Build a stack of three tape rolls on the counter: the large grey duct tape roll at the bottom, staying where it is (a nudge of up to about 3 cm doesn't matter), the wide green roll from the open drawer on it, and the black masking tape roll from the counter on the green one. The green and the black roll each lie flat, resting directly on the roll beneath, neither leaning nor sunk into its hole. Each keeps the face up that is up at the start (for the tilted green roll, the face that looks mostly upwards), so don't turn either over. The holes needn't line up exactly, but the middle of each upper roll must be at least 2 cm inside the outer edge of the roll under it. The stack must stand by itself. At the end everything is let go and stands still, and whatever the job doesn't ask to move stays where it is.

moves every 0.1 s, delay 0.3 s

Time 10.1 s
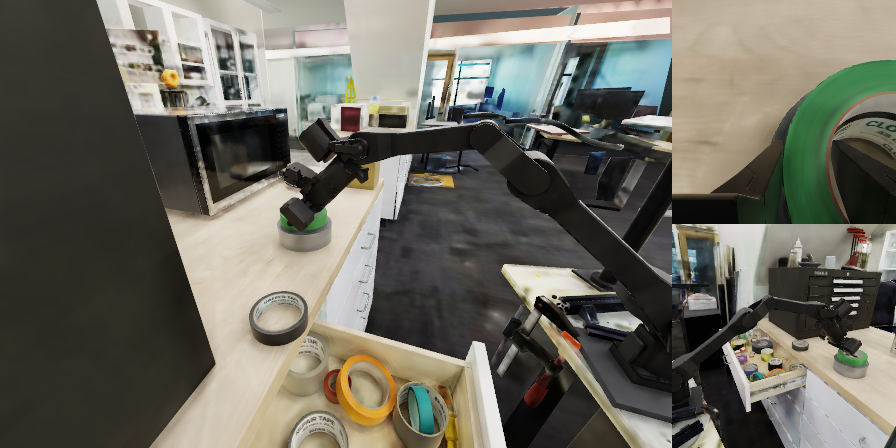C527 R475568383435573521530500595021

R500505500
R499505500
R500506500
R501504501
R500500500
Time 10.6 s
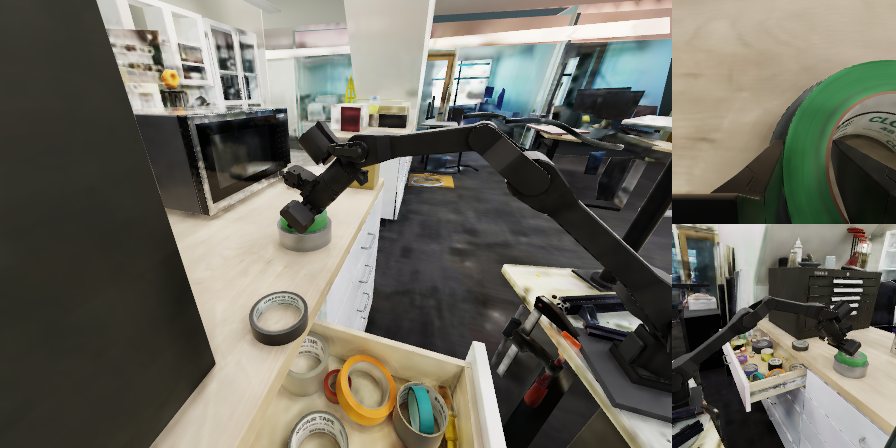C527 R475569383436574521530500595020

R500500500
hold
hold
hold
R500501500500500500520
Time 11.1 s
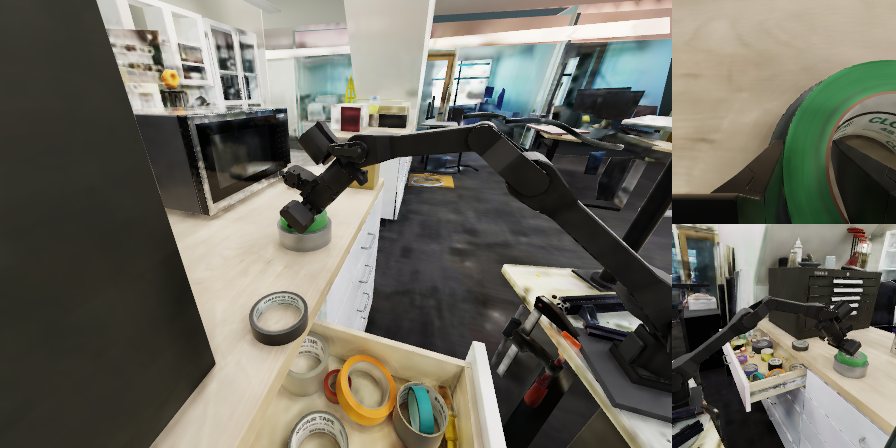C527 R475570383436574521530500595020

R500501500500500500520
R500502500500500500519
hold
R500491499501500502500
R501481498501500504500
R502473493501500504500
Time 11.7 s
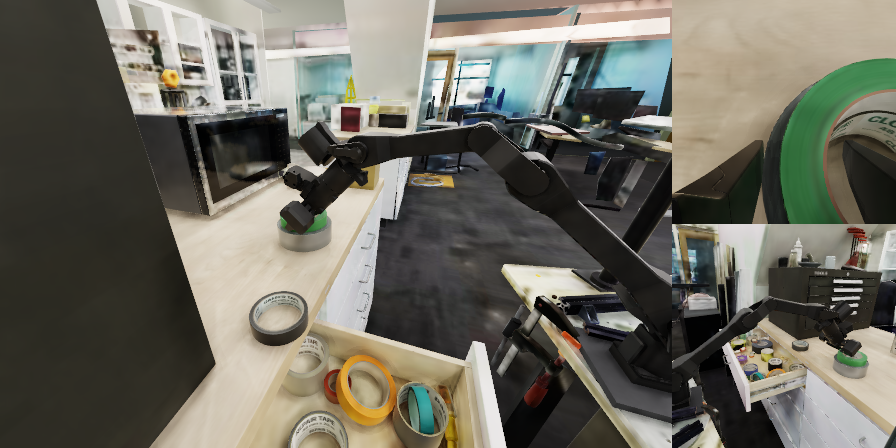C527 R475570384436574521530500595040

R503468489501500503500
R504473482
R505477478500500502500
R503490486
R501497495
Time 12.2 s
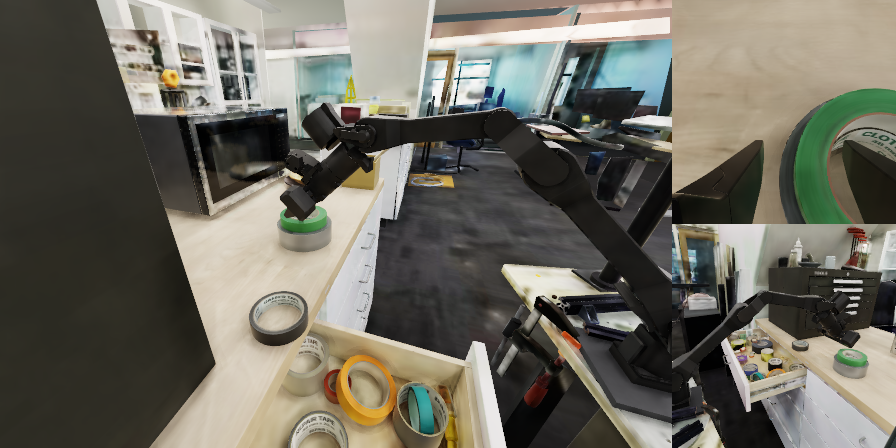C527 R476559380432570521530500595040

hold
hold
hold
hold
hold
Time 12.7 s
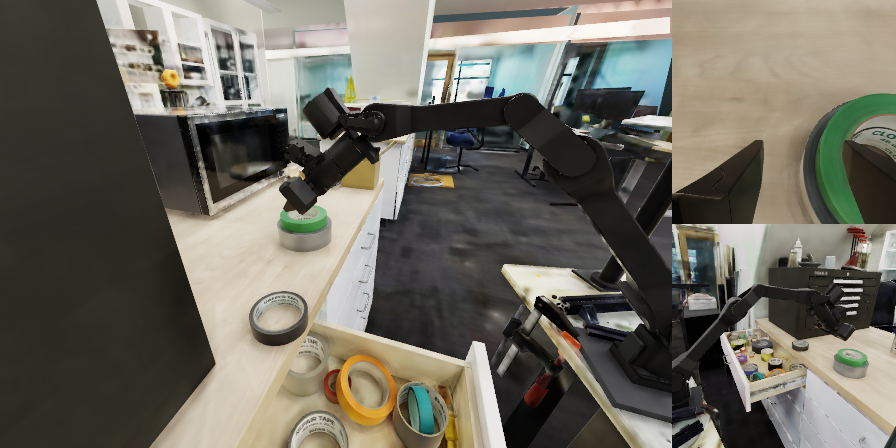C527 R477555376431569522530500595040

R497503492
R490509470
R484519441
R483526416
R490529403499500501500
R500528401499500502500
R509525411500501503500
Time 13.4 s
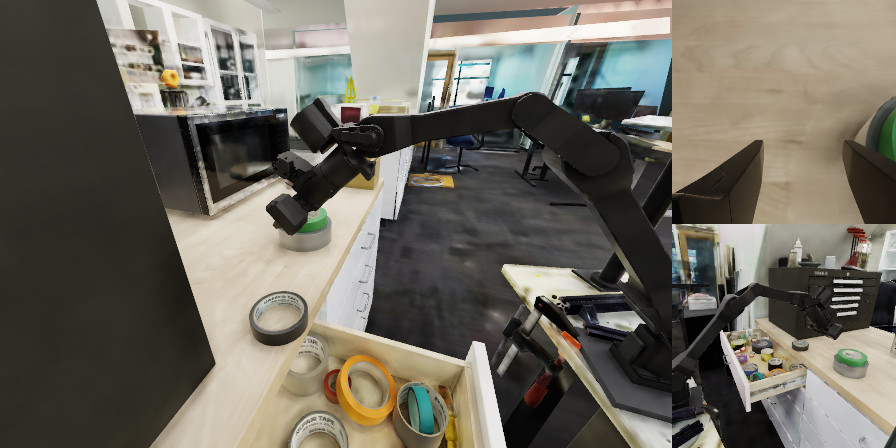C527 R473560360432570522530499595040

R514520431
R511512459500501502500
R505504485
R501501498
hold
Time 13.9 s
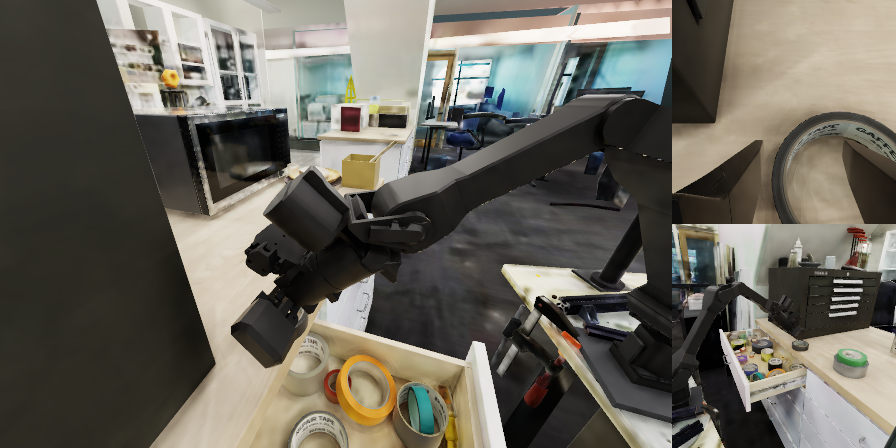C527 R475572317430568522530500595040

hold
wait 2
R497502501
R495504502
R495506502
R496506502
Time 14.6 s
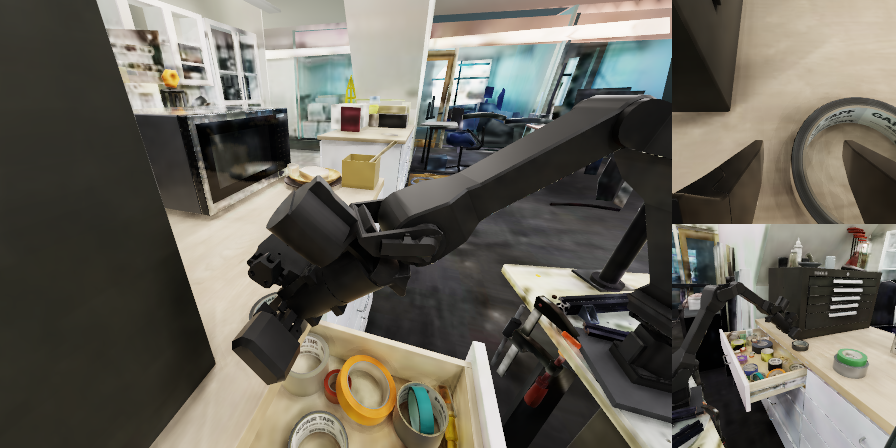C527 R476573315429567523531500595040

R497505500
R498505500
R498506500
R499507501
R499506500
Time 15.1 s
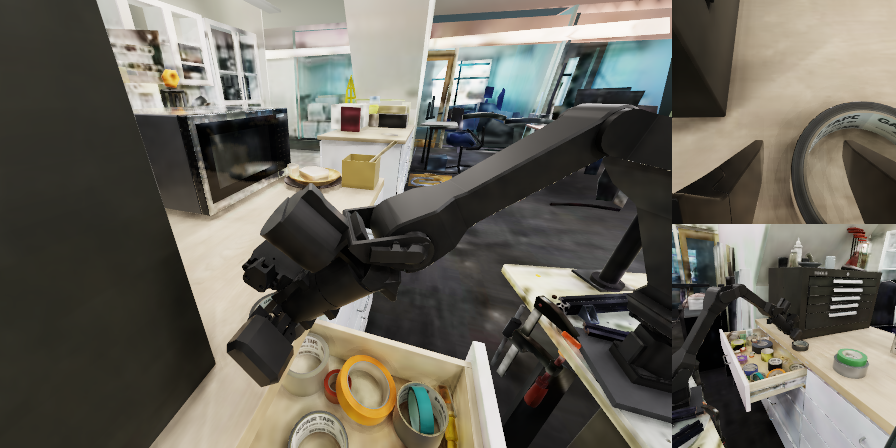C527 R474575316429567523531500595040

R499506500
R499506500
R499504500
R499505500
R500505499
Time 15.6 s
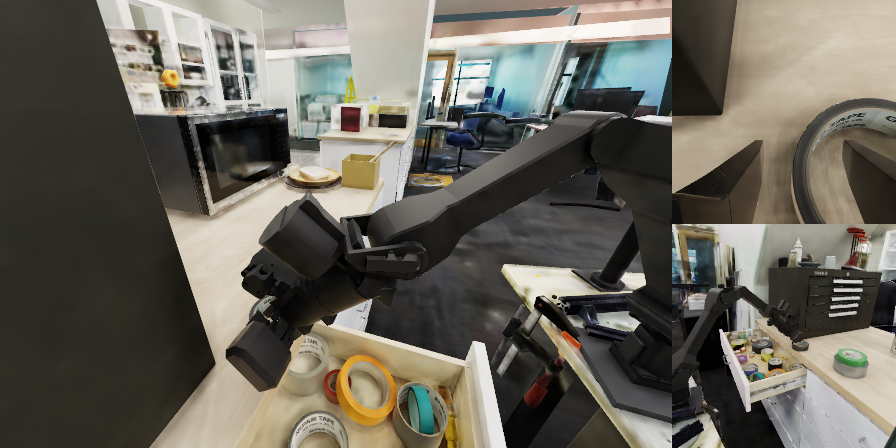C527 R473577316429567523531500595040

R500506499
R500505501
R500505500
R500506499
R500505499
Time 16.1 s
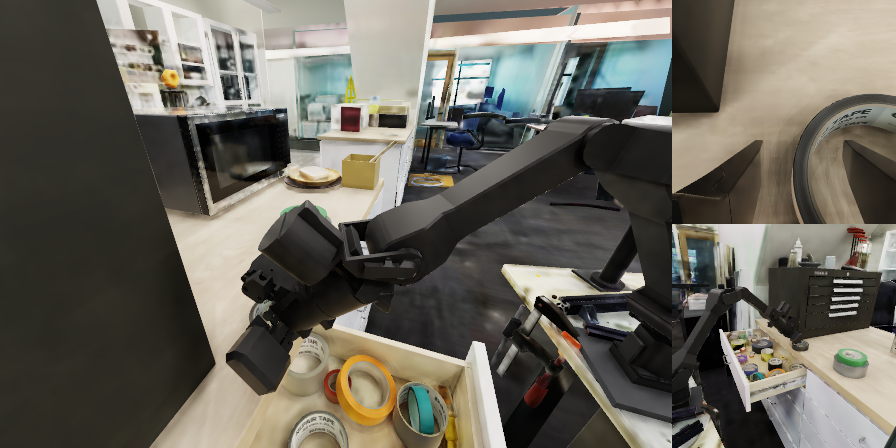C527 R473579316429567523531500595040

R500502500
hold
hold
R500501499500499500460
R499500500500499501460
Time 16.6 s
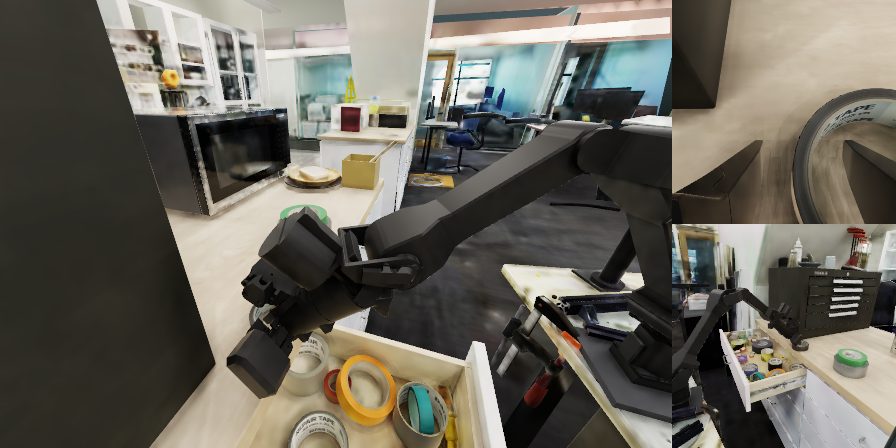C527 R473581317429567523531500595040

R501502500500500500475
R501500500500500500489
R500500500500500500490
R500499499500500500490
hold
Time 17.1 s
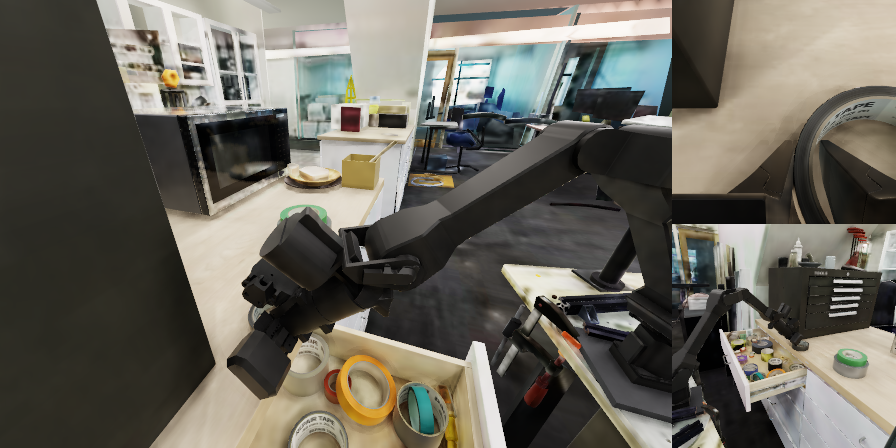C527 R472581316429566522530500595011

hold
R500492500
R501485499
R501475499
R501469499
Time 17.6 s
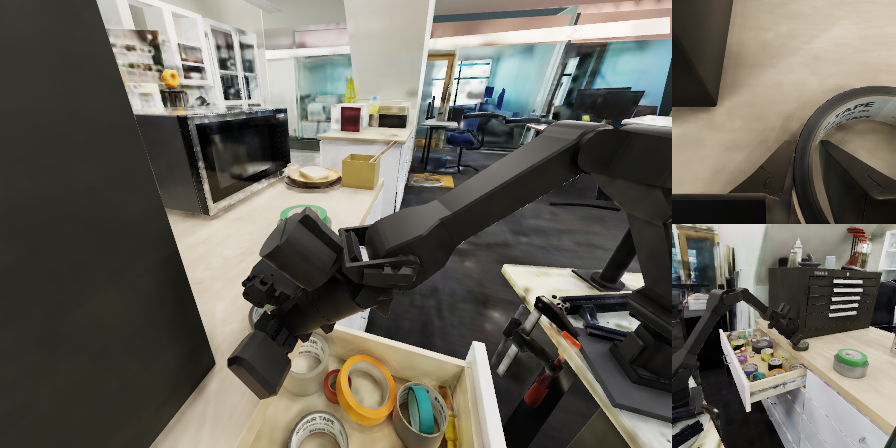C527 R473581316429567522530500595011

R501463505
R501460512
R501465518
R500473521
R500487513
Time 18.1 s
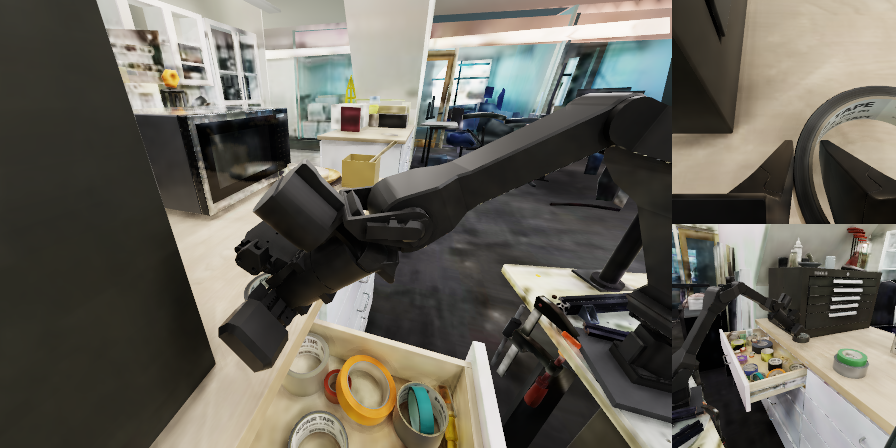C527 R473567317429567522530500595011

R500494504
hold
hold
hold
hold
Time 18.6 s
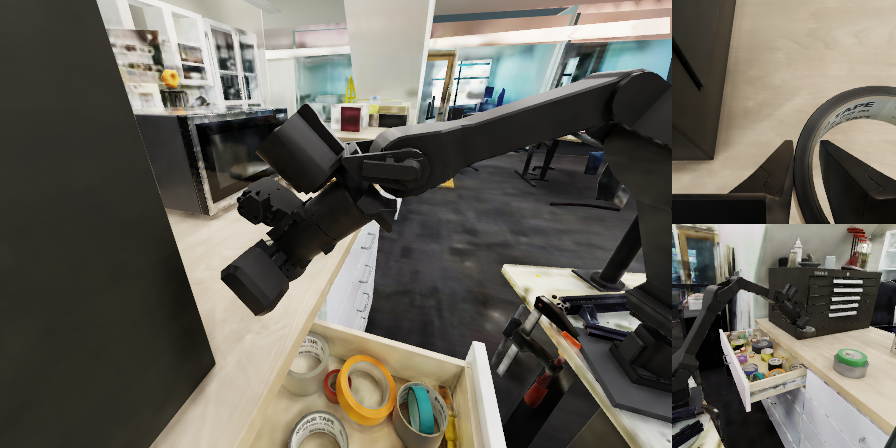C527 R472558323429567522530500595011

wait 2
R497500513500499499490
R491502548
R489500589500500499490
R497501619
R509500626
R517500610501500501490
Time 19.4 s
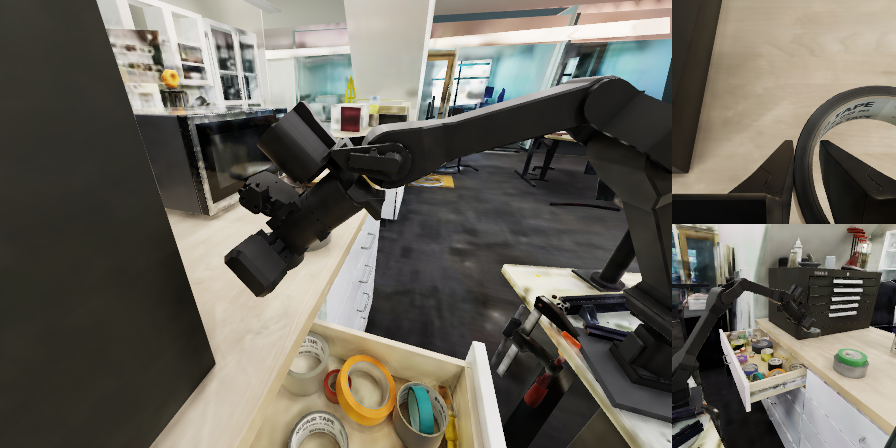C527 R470558335429567522530501595011

R516500571
R507500527
hold
R498500497
hold
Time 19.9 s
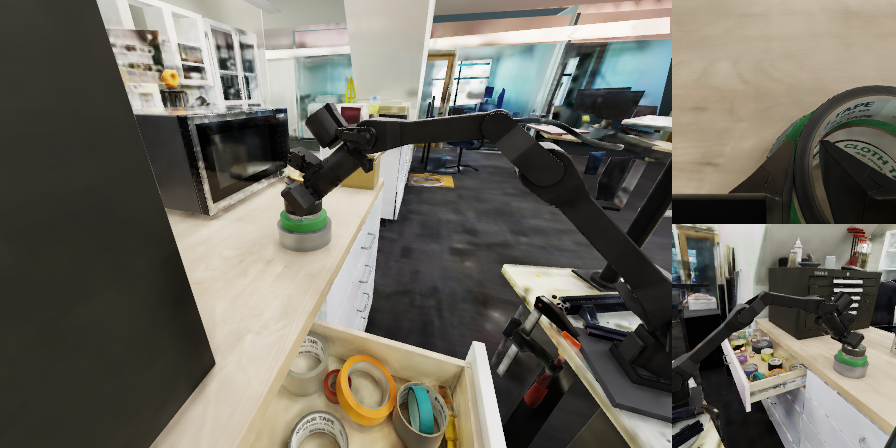C527 R475560386430568523531500595011

hold
hold
hold
hold
R500503499
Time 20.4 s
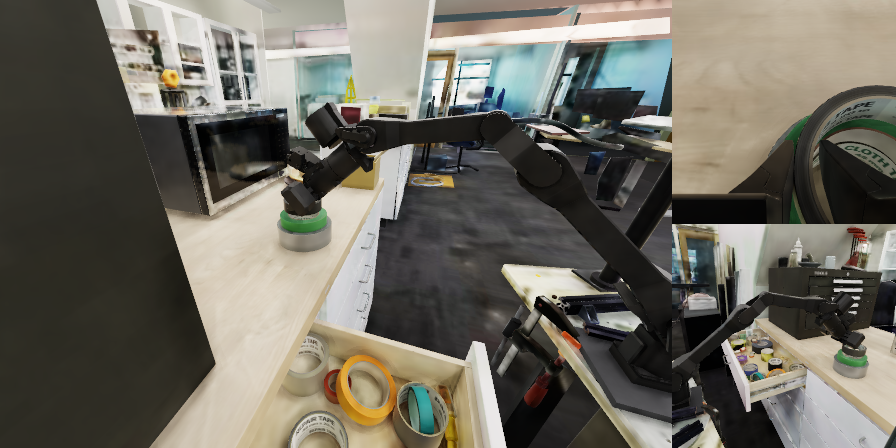C527 R475560385430567522531501595011

R500503499500500499490
R500505500
R499504500500500499490
R500504500
R500503500
R500504500
R500504500
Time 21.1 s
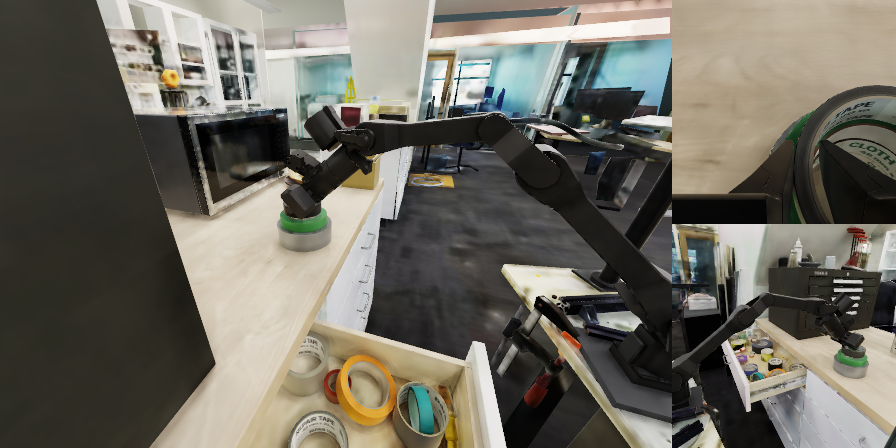C527 R475561385430568521530501595011

R500503500
R500504500
R500502500
hold
R500502499
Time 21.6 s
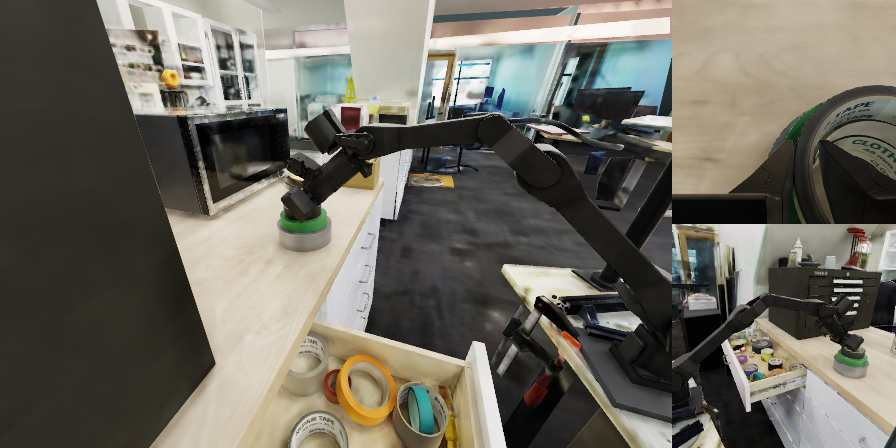C527 R475563385430568522530501595011

R500503499
hold
R501503500
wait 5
R500501501500500499530
R500500501500500499530
R500499499500500500526
hold
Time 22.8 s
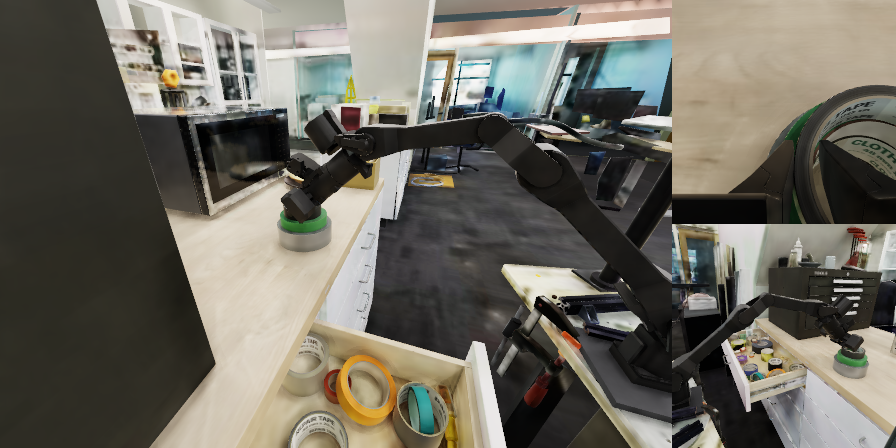C527 R475563385430568522530501595012

R502490499
R506484498
R512476496
R516471495
R523471493
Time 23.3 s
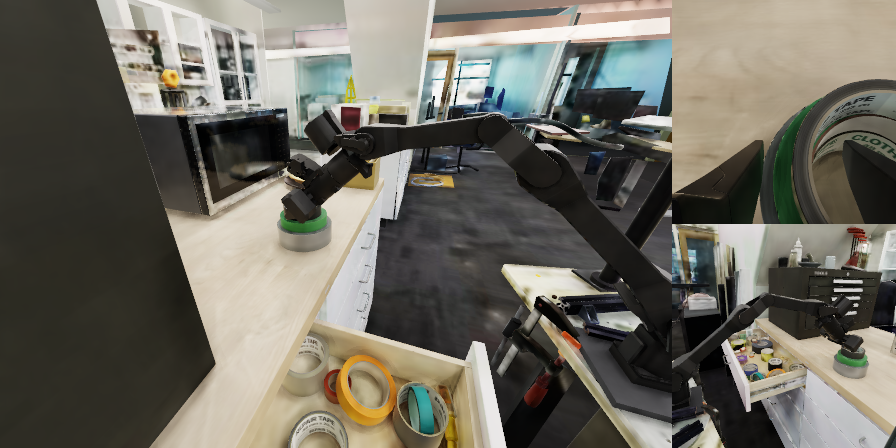C527 R475562385431569522531501595040

R527471491
R529474491
R529476490
R517487494
R505495498
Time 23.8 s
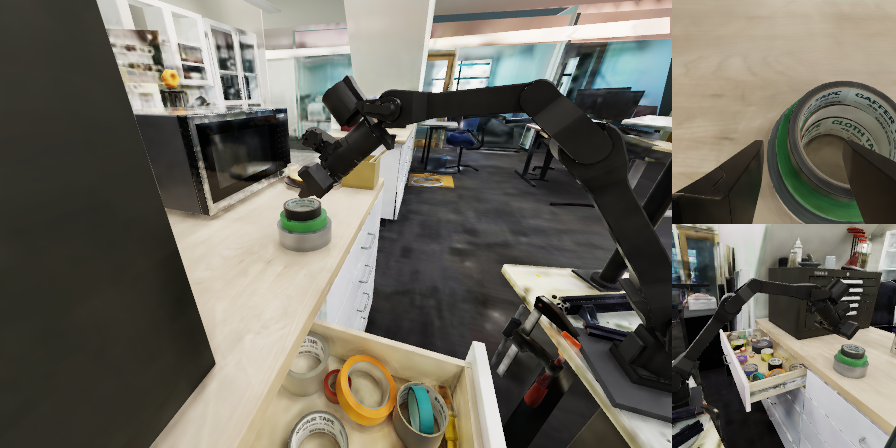C527 R485548382431569522531501595040

hold
hold
hold
hold
hold
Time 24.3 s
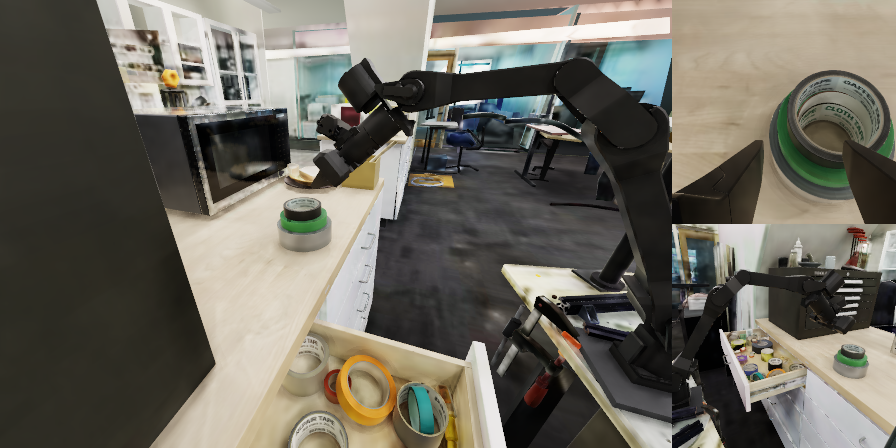C527 R491543380431569522531501595040

hold
hold
hold
hold
hold
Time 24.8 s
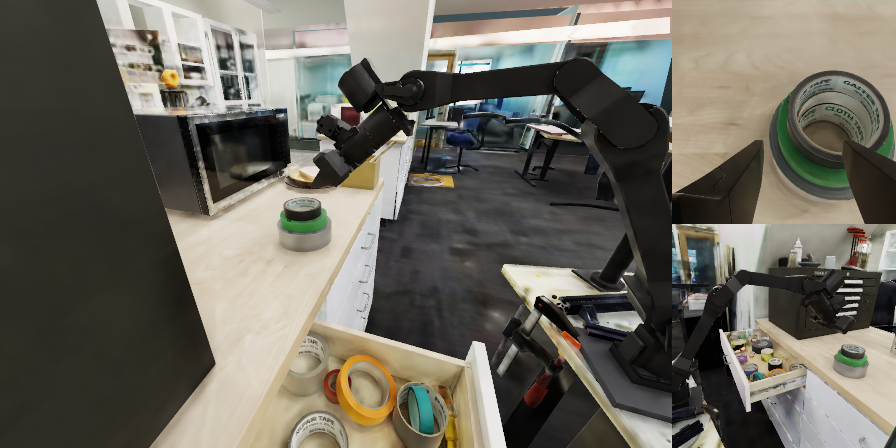C527 R491543380431568522531501595040

hold
hold
hold
hold
hold
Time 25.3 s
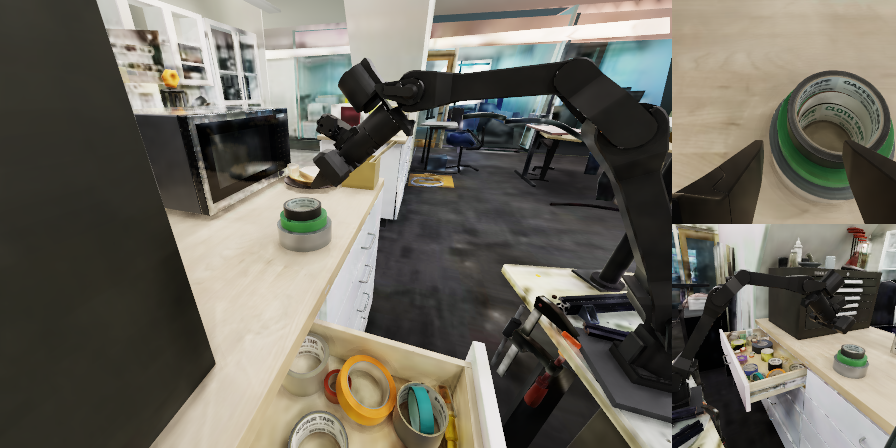C527 R491543380431568522531501595040

done
